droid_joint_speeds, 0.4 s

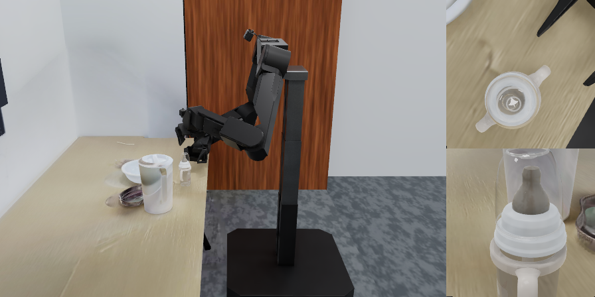R joints -13 7 34 -63 5 44 -24, 470 83 93, 26 97 -5, 97 -26 0, 65. L joints 17 -41 -29 109 50 -23 -73, 475 170 216, 25 -43 -87, -85 -53 2, 71. Torso joints 20. Base. Camera 300 1982 846, 1 -94 -34, -100 -1 0

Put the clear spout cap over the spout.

[0.03, 0.05, -0.03, -0.12, -0.04, 0.03, 0.06, 0.34, 0.09, -0.13, -0.07, 0.08, 0.08, 0.10, 0.04, 0.28, 0.000, 0.000, 0.000, 0.000]
